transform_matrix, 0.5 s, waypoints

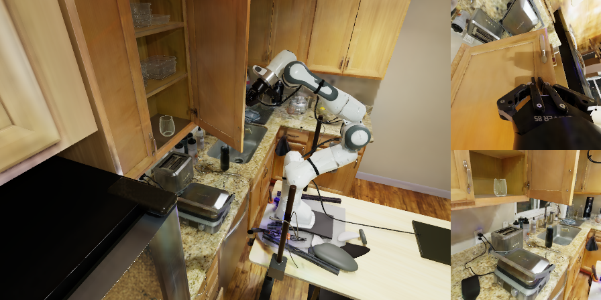R 307 5 723, 51 53 -68, -73 69 -1, 10. Camera -59 1104 1226, 32 -78 -55, -93 -38 0
matrix: -0.460 -0.728 0.509 0.307 -0.494 0.686 0.534 0.005 -0.738 -0.006 -0.675 0.723; gripper: 0.010

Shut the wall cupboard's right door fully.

matrix: -0.582 -0.432 0.689 0.437 -0.281 0.902 0.328 0.170 -0.763 -0.003 -0.646 0.718
